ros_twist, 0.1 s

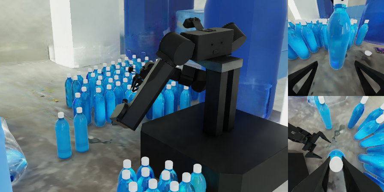R 469 76 322, 27 58 -77, 90 -43 -1, 30. L 428 143 190, 56 -80 -21, -82 -58 0, 99. Camera -976 1230 954, 71 -61 -34, -65 -76 0

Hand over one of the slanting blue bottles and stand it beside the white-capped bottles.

right_twist: {linear: {x: 0.000, y: 0.000, z: 0.000}, angular: {x: 0.00, y: 0.00, z: 0.00}}
right_gripper: {position: 0.000}
left_twist: {linear: {x: 0.006, y: 0.001, z: 0.001}, angular: {x: 0.00, y: 0.00, z: 0.00}}
left_gripper: {position: 0.100}
